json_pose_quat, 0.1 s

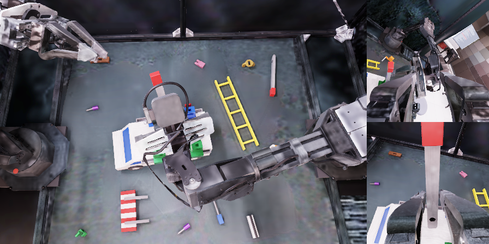R 38 55 281, 87 22 -44, 28 -96 7, 16. L 62 156 458, -31 -93 -18, -66 7 74, 37. Camera -188 29 822, 34 -2 -94, -3 -100 1
{"right": {"position": [0.038, 0.055, 0.281], "rotation": [0.045, -0.838, -0.136, -0.527], "gripper": 0.016}, "left": {"position": [0.062, 0.156, 0.458], "rotation": [0.627, 0.669, -0.378, 0.126], "gripper": 0.037}}

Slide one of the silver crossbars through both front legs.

{"right": {"position": [0.009, 0.043, 0.305], "rotation": [0.082, -0.799, -0.133, -0.581], "gripper": 0.000}, "left": {"position": [0.059, 0.146, 0.455], "rotation": [0.644, 0.624, -0.425, 0.121], "gripper": 0.038}}
